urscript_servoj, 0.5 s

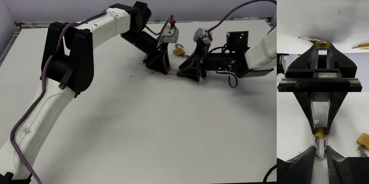R joints 6 123 55 35 -61 -32, 423 -124 21, 32 91 -25, 95 -32 4, 24. L joints -29 159 145 -59 56 70, 440 -75 20, -25 -80 -54, 95 -31 2, 29. Camera -106 24 535, 65 0 -76, -2 -100 -2
servoj([0.0968, 2.1411, 0.9536, 0.6090, -1.0638, -0.5590]) # right
rq_move(182) # right
servoj([-0.5095, 2.7732, 2.5275, -1.0222, 0.9710, 1.2175]) # left
rq_move(167) # left

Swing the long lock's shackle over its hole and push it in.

servoj([0.1122, 2.1664, 0.9555, 0.6575, -1.0598, -0.5020]) # right
rq_move(255) # right
servoj([-0.5287, 2.7681, 2.5147, -0.9992, 0.9620, 1.1687]) # left
rq_move(217) # left
